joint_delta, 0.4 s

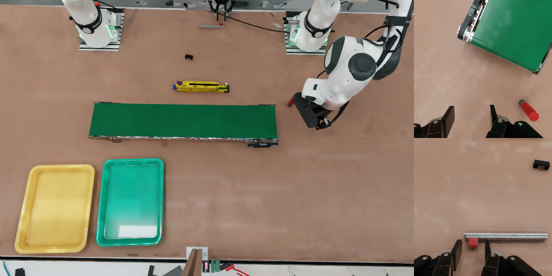R joints 129 48 -19 -93 -27 118 130, -113 91 32, 66 1 -75, 1 -100 0, 35. L joints -32 2 19 -134 -1 136 53, 493 410 164, -1 0 -100, -91 -41 1, 52. Camera 865 19 1036, -32 1 -95, -1 100 1

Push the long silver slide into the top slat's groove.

R492501499483497530501501 L500500500500500502500501
